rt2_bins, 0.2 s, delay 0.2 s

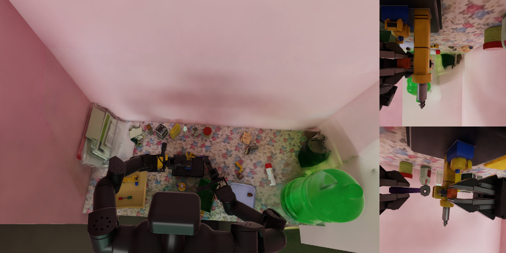R 423 -124 110, 89 45 -4, 0 9 100, 13. L 392 -22 108, 8 -100 0, 0 0 100, 18. Camera 65 -43 1399, 40 2 -92, 6 -100 1

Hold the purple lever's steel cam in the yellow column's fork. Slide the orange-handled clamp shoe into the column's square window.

0 128 128 128 128 128 128 255 131 127 128 128 128 128 255
